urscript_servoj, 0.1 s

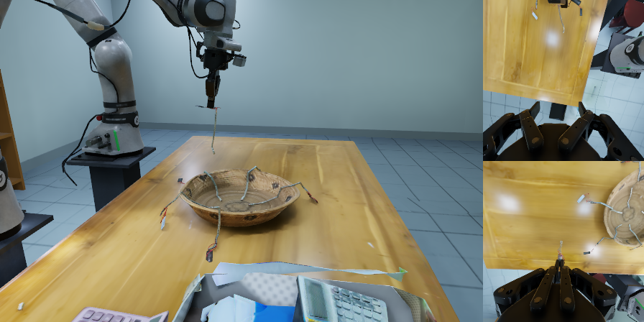R joints 40 29 19 -90 -4 112 55, 356 249 221, -13 -3 -99, 6 -100 2, 8. L joints 22 -32 13 -146 8 115 107, 309 526 320, 0 0 -100, -98 -19 0, 87. Camera 646 -858 391, -16 94 -31, 99 17 0
servoj([0.6969, 0.5063, 0.3341, -1.5748, -0.0649, 1.9562, 0.9542]) # right
rq_move(233) # right
servoj([0.3825, -0.5505, 0.2216, -2.5532, 0.1315, 2.0141, 1.8757]) # left
rq_move(5) # left

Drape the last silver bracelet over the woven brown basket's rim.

servoj([0.6954, 0.5073, 0.3352, -1.5401, -0.0567, 1.9175, 0.9466]) # right
rq_move(255) # right
rq_move(7) # left
